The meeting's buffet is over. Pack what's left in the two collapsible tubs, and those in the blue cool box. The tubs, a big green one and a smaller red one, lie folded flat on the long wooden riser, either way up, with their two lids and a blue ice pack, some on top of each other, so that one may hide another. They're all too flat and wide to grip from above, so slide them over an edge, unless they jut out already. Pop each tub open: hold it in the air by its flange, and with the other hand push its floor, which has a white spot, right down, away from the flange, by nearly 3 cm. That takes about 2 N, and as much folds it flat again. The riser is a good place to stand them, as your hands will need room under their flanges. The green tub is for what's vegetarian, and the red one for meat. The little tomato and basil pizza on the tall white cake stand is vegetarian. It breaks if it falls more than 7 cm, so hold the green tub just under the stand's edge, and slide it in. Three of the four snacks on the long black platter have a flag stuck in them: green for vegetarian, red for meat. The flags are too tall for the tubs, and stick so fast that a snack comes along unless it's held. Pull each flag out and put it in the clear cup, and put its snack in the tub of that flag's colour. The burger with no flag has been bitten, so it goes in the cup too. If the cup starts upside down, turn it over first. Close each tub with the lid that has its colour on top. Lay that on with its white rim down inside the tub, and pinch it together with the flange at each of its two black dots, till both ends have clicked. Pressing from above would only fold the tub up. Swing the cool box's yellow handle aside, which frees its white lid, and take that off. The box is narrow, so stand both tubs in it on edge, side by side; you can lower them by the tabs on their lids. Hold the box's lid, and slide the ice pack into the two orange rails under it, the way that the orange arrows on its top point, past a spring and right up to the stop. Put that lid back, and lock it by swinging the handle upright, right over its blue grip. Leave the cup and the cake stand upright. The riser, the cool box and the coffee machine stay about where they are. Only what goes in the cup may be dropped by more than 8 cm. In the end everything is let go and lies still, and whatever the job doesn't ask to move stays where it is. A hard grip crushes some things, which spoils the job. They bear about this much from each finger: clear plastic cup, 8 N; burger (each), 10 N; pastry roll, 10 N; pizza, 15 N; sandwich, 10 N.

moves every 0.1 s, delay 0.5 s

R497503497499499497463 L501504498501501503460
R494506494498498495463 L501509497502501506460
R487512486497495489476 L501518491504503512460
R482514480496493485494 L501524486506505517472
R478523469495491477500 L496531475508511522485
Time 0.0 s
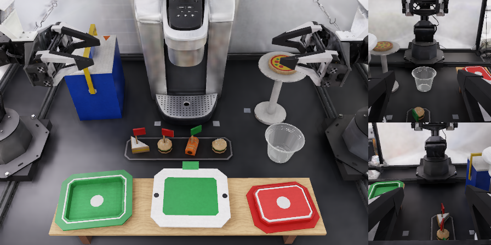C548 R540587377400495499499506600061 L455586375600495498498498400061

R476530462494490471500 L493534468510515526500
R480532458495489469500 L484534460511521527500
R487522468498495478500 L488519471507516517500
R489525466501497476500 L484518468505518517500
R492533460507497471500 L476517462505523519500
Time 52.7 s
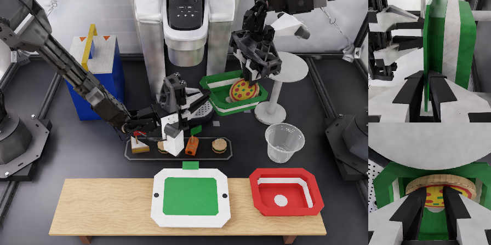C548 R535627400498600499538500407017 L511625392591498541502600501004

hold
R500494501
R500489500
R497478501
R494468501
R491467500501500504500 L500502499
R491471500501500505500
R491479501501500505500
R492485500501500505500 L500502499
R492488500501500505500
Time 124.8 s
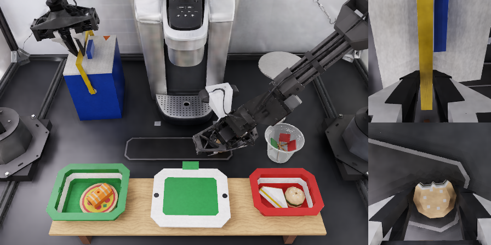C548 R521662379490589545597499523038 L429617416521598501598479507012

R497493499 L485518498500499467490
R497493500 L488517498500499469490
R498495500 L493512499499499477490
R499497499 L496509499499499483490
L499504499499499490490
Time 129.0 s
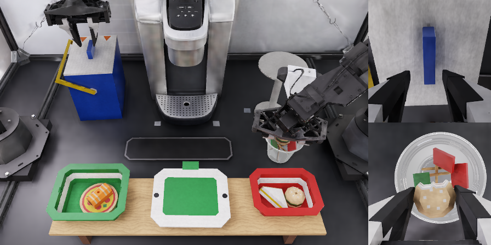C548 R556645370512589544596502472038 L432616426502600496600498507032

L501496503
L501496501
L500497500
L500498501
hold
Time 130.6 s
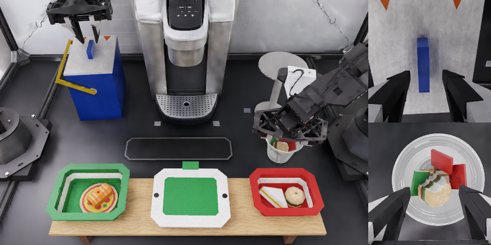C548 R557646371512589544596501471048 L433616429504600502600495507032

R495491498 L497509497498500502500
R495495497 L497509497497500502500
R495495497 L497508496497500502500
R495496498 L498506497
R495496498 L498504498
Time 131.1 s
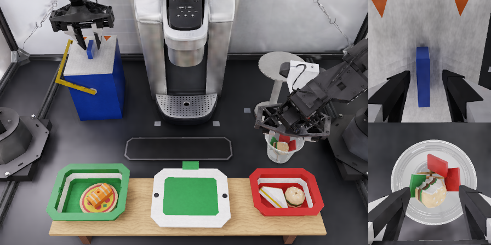C548 R558642371514588545596500471048 L433620429504600502600496507032

R496497498 L499503499
R498498499
hold
hold
hold
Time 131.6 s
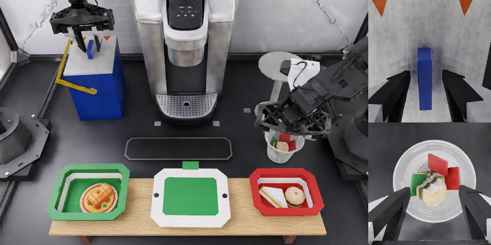C548 R558641371514588545596500471048 L433622428503600501600497508032

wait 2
L500499500500500500468
L499499500500500500468
L499500499500500500482
L500500500501500500489
L500500500500500500489
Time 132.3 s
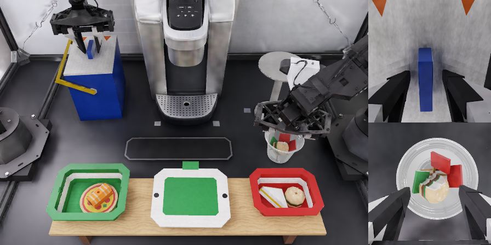C548 R557640371512589544596501471048 L433623428503600500600497508032

L499500500500500500489
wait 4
L500493500
L500486500
L501474500
L503464500
L503458486
L504456471503501498490
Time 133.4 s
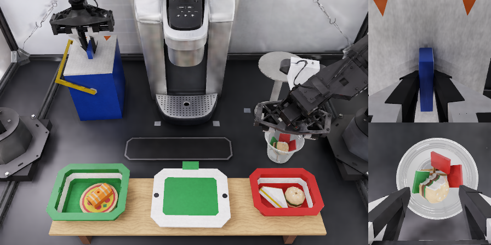C548 R557640371512589544596501471048 L432622428502600500600498508012

L505454453503502498490
L505453444502502498490
L504462437502502498490
L503473434501503498490
L503500435501504498490
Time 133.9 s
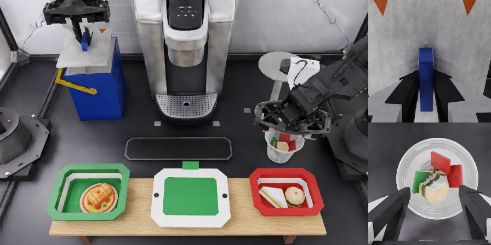C548 R557640371512589544596501471048 L431613424500600498600500508012

L501524438500503499490
L501546448500503500490
L501557456
L501565470501502500490
L501570479
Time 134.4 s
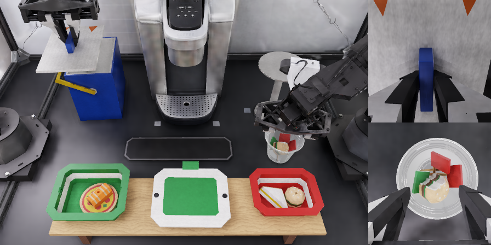C548 R557640371512589544596501471048 L432599398502600500600498506012

L502573486500501500490
L502574488
L501568489500501500490
L501560490
L501544493
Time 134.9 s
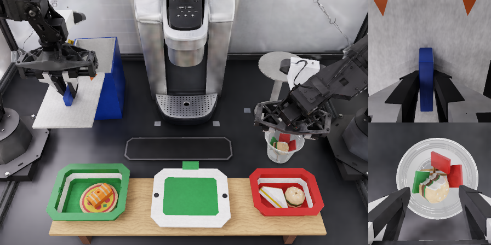C548 R557640371512589544596501471048 L432621378502600501600498502012

L501531495
L500517498
L500508498
L500503499
hold
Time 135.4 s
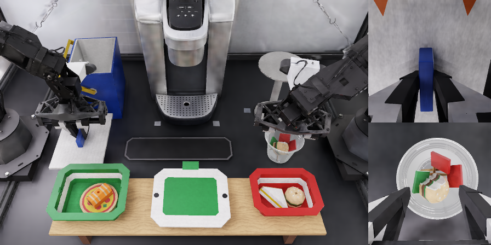C548 R557640371512589544596501471048 L432648373502600501600498501012

hold
hold
hold
hold
hold
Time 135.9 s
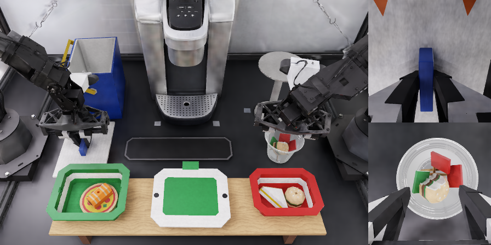C548 R557640371512589544596501471048 L432655372503600501600497501012

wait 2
L501505500
L501510499500500501490
L500514498
L498516498
L498513499
L498510500
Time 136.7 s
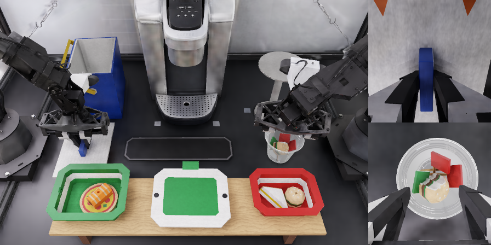C548 R557640371512589544596501471048 L432656372502600501600498501012

L498506500
L498503500
L498502500
L498502500
L498502500
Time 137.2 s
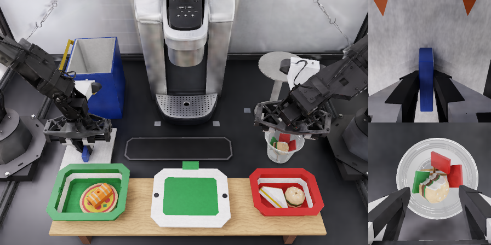C548 R557640371512589544596501471048 L433661372501600501600499501012

L498502500
L498502500
L498502500
L498502500
L498502500
L498502500
L498502500
L498502500
R496499496498499500476 L498502500499500501519
R491497492495499501476 L498502500499500501519
R479493482488498502486 L498493500499500501516
R469491475483498503500 L498483500
R456487465475498504500 L500476501
R448484458471497504500 L503472501
R442481453467497505500 L505480501
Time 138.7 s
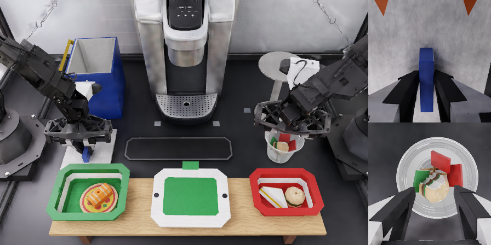C548 R557640370512589543596501472032 L433661371501600501600499501021

R440479451466497505500 L505488500
R438478449465497506500 L505494501
R437477449464497506500 L506495501
R440482445466497506500 L506495501
R443485441468498506500 L506495501
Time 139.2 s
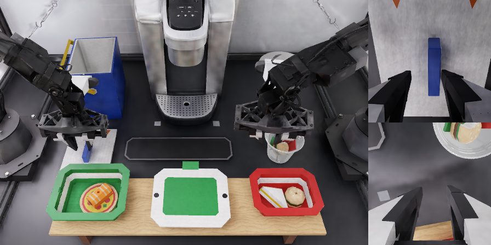C548 R544635358507598518598497478025 L431656371499600500600501501030

R451494435472498505500 L504496500
R457499431475498505500 L503498500
R467502435480498504500 L502499500
R474502440483498504500
R483500456489499503500
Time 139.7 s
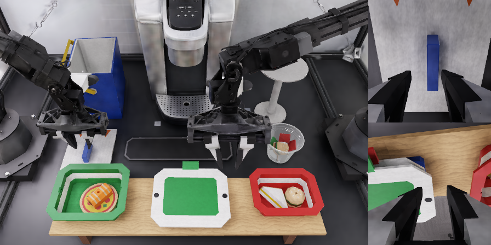C548 R519627337502595469599494489025 L431654371499600500600501501030

R489498469493500503500
R493495482496500502500
R495492490497501502500
R496490495498501502500
R496490496498501502500
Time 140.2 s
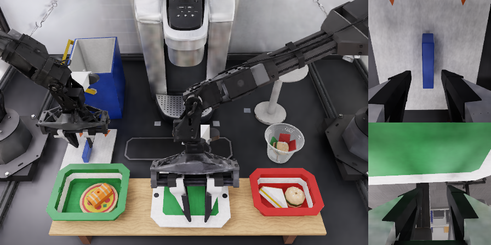C548 R503629311501580440600495495025 L432653371500600500600500501030

R495490497498501502500
R495490497498501502500
R497492498
R498494499
R499495499
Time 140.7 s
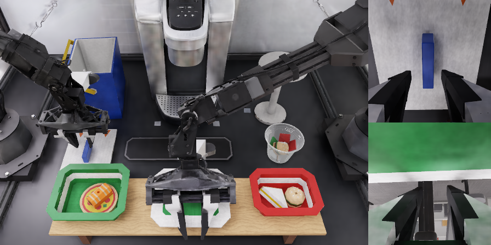C548 R502631305502577436600495496025 L432653371500600500600500501030

R499496500
R500497500
R501498499
R500498500
R500498500
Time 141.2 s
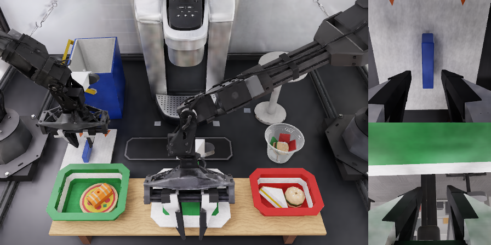C548 R501629304501576435600496496025 L432653371500600500600500501030

R501498500
R500498500
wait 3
R500502497498500501500
R499504493497500501500
R499509494
R501514495498499499500
R502518497
R503522499
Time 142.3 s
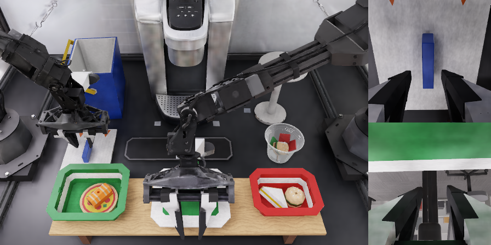C548 R500629304500576435600496495025 L432653371500600500600500501030

R503520500
R503518501501500497500
R503515505
R503515510
R503514514
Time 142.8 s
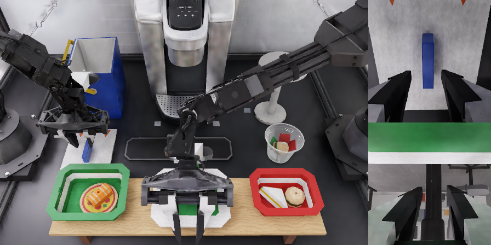C548 R499628302497573432600499496025 L432653371500600500600500501030

R501512519
R501509521
R501507521
R502506518
R501503516
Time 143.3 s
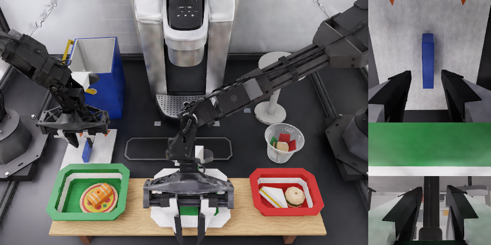C548 R500631302498573432600499496025 L432653371500600500600500501030

R501503512
R501504508
R502497504
R502489501
R501484506497505495500
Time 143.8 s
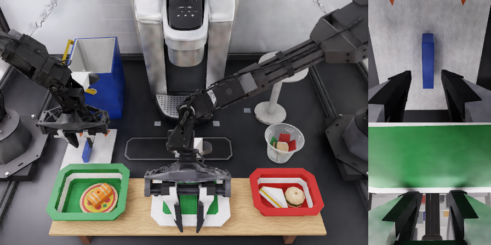C548 R500632309499573432600498496025 L432653371500600500600500501030

R500480509494509493500
R500479520487518486500
R503480529482524480500
R505482536477531475500
R505483540474535472500
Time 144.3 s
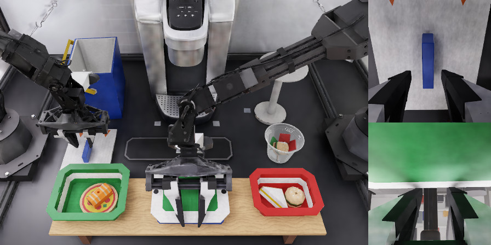C548 R501630310500573432600496495025 L432653371500600500600500501030

R506489541471536470500
R506495541470537469500
R506502541470537469500
R506507541470537469500
R506511542469538469500
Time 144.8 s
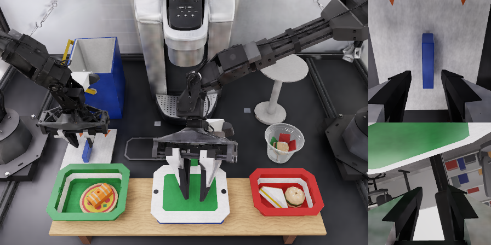C548 R501621318494559419592473473024 L432653371500600500600500501030

R506513543469538469500
R505521540472535471500
R505528536474531472500
R505535526480523476500
R504538519484516480500
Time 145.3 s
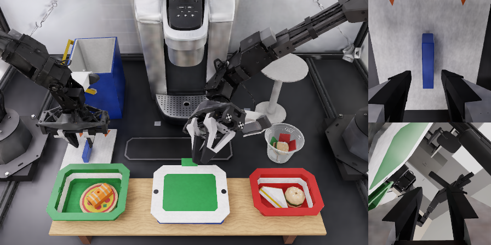C548 R502617339462527412542420457024 L432653371500600500600500501030

R504533505490509485500
R503526497493505489500
R503518494495502493500
R504516494496500494500
R505515496497500495500
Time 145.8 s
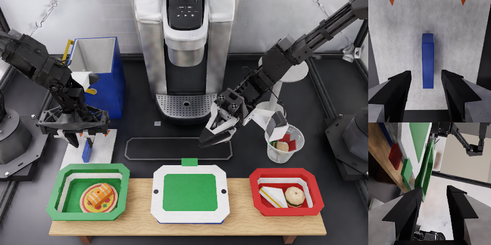C548 R503624355433517428495402482024 L432653371500600500600500501030

R505514497497500495500
R505514497497500495500
R504514496498499495500
R504510497498499496500
R503506497
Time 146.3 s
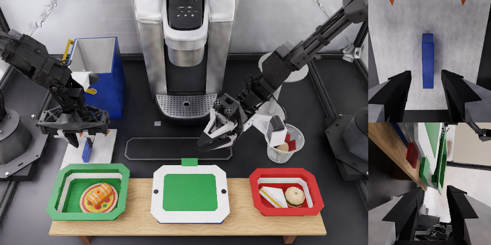C548 R502628356429518432487402488024 L432653371500600500600500501030

R502503499
hold
hold
hold
R496501497
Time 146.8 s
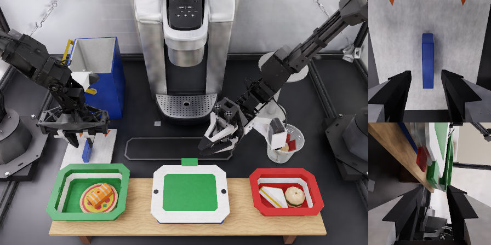C548 R503631355430519431483402490024 L432653371500600500600500501030

R492502494501499500500
R488502490
R485500489501498502500
R485499491
R486497493
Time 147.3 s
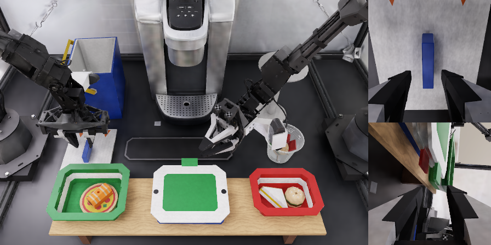C548 R503632355430519431483402491024 L432653371500600500600500501030

R488497495
R489496495
R491497498
R493496500
R495496502
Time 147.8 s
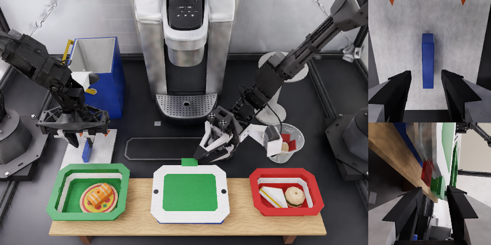C548 R500634350432520429482402489024 L432653371500600500600500501030

R495496501
R495496501
R496497501
R498498501
hold
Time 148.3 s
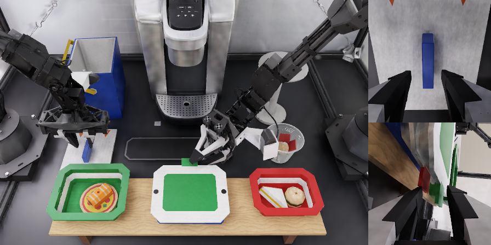C548 R498634348432520429482402489024 L432653371500600500600500501030

hold
hold
R500499500500500500475
R500499500500500500475
R500499500500500500488
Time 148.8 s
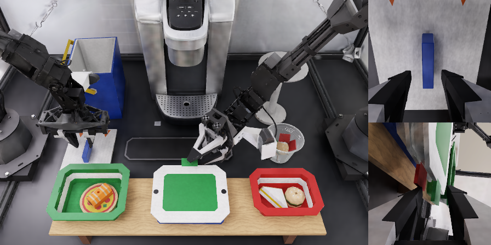C548 R497633348432519429483402489024 L432653371500600500600500501030

R501501500500500499494
R501502500501500499495
R501502500501500499495
hold
hold
R501494500
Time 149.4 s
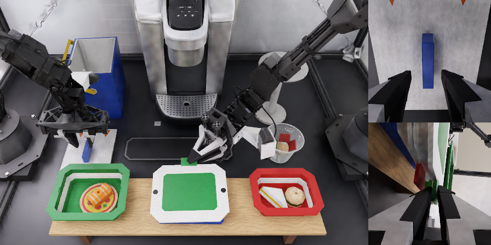C548 R497632349432519429484402490006 L432653371500600500600500501030

R501485501
R495473501499500501495
R489463500
R467467501497500505496
R449473501496500507497
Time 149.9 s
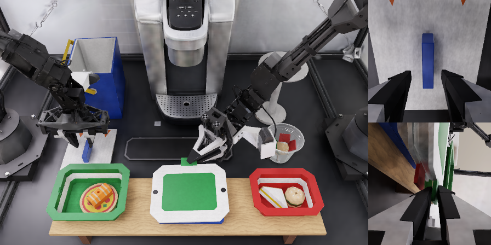C548 R497632349432519430483402490006 L432653371500600500600500501030

R438482500494500508497
R434487500494499507497
R432489500493499507497
R431489501493500507497
R438500500494500507497
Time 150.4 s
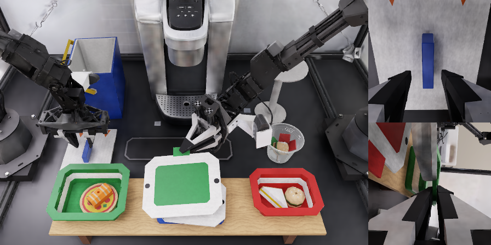C548 R493624349432519430483402490003 L432653371500600500600500501030

R445510499494500507497
R460512499495500506497
R472508499496500505497
R485497499497499504497
R493492499498500503497
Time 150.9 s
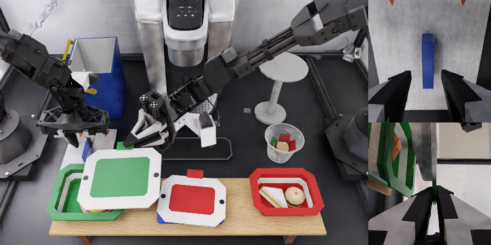C548 R462620350430507428491400499003 L432653371500600500600500501030

R497488499498500503497
R497487500498500503497
R497488499498500503497
R498488498498500503497
R498491499
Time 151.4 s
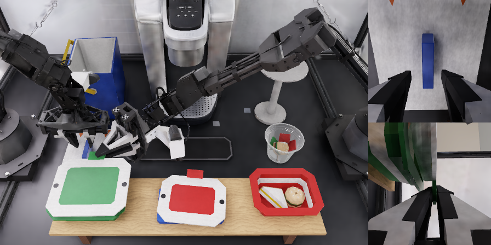C548 R449628350430502428495400503003 L432653371500600500600500501030

R499493500
R499495501
R500496501
R500497501
R500498501
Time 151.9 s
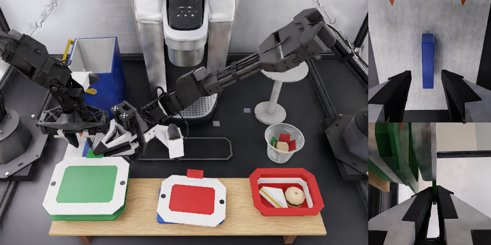C548 R449626350430500428496400504003 L432653371500600500600500501030

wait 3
R500498500
hold
R500501500
R499503500
R498505500
R498508500
R499510500
R500511500
R500509500
